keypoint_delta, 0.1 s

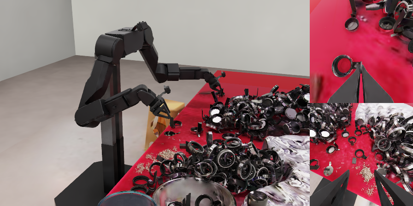R 64 626 1557, 74 67 0, 0 0 -100, 60. L 462 754 2321, 65 75 7, -2 11 -99, 4. Base. Camera 835, 0 34 94, 100 0 0

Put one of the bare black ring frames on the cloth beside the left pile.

R500500500501499500500500500 L500501501500500506500501497 B500500500
